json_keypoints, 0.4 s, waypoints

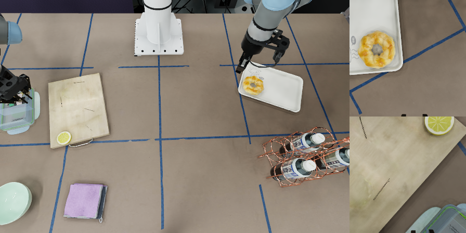R 435 -544 111, 0 0 -100, 82 -57 0, 20. L 384 318 205, 0 1 -100, 86 -51 0, 24. Camera 853 1 810, -41 6 -91, 6 100 4
{"right": {"points": [434.4, -544.4, 230.6, 418.3, -533.0, 110.5, 451.2, -555.9, 110.6]}, "left": {"points": [384.2, 317.6, 325.1, 403.1, 307.3, 205.0, 365.3, 329.6, 205.1]}}

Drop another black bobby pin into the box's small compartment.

{"right": {"points": [395.2, -460.7, 172.5, 389.7, -441.9, 52.4, 401.0, -480.1, 52.5]}, "left": {"points": [384.2, 317.9, 324.9, 403.8, 306.8, 204.9, 365.1, 330.0, 204.9]}}
